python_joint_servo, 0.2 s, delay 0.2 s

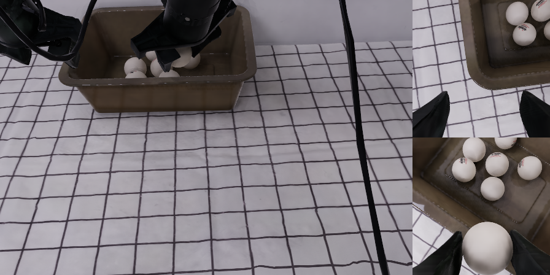R joints 37 122 -103 -7 47 4, 440 18 133, 41 22 -88, 57 -82 7, 39. L joints -16 101 -74 2 40 -9, 421 189 149, 44 -5 -90, -14 -99 -1, 62. Camera -16 -33 443, 69 2 -73, 0 -100 -3
right.servo_j([0.638, 2.126, -1.793, -0.114, 0.814, 0.077])
right.gripper.move(0.039)
left.servo_j([-0.282, 1.759, -1.290, 0.043, 0.698, -0.156])
left.gripper.move(0.062)

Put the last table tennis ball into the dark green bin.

right.servo_j([0.562, 2.361, -2.176, -0.120, 0.986, 0.016])
right.gripper.move(0.034)
left.servo_j([-0.231, 1.690, -1.198, -0.020, 0.671, -0.053])
left.gripper.move(0.063)
